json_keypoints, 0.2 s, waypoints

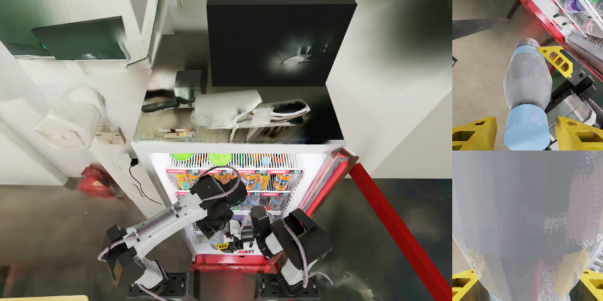R 154 19 519, -4 97 -26, 100 4 1, 54. L 154 24 650, 0 1 -100, 69 -72 -1, 43. Camera -99 -22 1448, 57 1 -82, 1 -100 -1
{"right": {"points": [159.2, -96.7, 549.7, 117.1, 17.5, 518.6, 191.2, 20.8, 519.0]}, "left": {"points": [154.0, 22.3, 769.9, 175.7, 1.2, 649.5, 131.7, 46.9, 650.3]}}

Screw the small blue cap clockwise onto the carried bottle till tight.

{"right": {"points": [159.3, -96.7, 549.7, 137.5, 18.4, 518.7, 170.8, 19.9, 518.9]}, "left": {"points": [152.9, 23.1, 767.8, 171.5, 5.2, 647.4, 133.4, 44.8, 648.2]}}
